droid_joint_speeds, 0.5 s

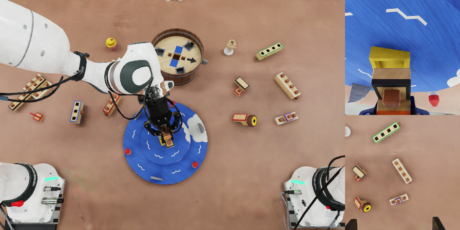R joints -2 -2 0 -88 3 77 0, 495 -527 495, -15 3 -99, -3 -100 -3, 88. L joints -20 30 -37 -122 -33 127 -50, 165 25 98, -67 -25 -70, 34 -94 0, 32. Camera 0 1 849, 32 1 -95, 1 -100 0

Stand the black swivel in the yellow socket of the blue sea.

[0.00, 0.00, 0.00, 0.00, 0.00, 0.00, 0.00, 0.00, 0.00, 0.00, 0.00, 0.00, 0.00, 0.00, 0.00, 1.00]
